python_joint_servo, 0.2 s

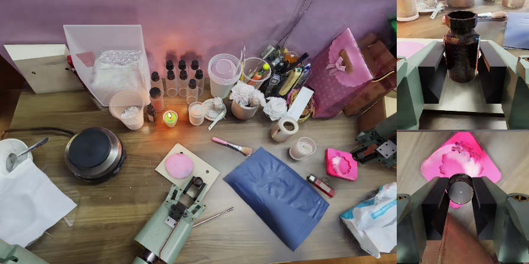R joints 125 -59 -84 -91 41 126 -108, 436 -470 95, 0 0 -100, 82 57 0, 19. L joints 37 92 39 -86 34 87 -130, 385 -33 27, 79 -55 -26, -57 -82 0, 24. Camera 268 0 626, 42 -7 -91, -5 -100 5
right.servo_j([2.175, -1.032, -1.463, -1.590, 0.716, 2.204, -1.892])
right.gripper.move(0.019)
left.servo_j([0.653, 1.603, 0.684, -1.508, 0.591, 1.521, -2.276])
left.gripper.move(0.024)

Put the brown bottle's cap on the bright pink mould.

right.servo_j([2.159, -1.040, -1.475, -1.576, 0.703, 2.172, -1.898])
right.gripper.move(0.007)
left.gripper.move(0.015)
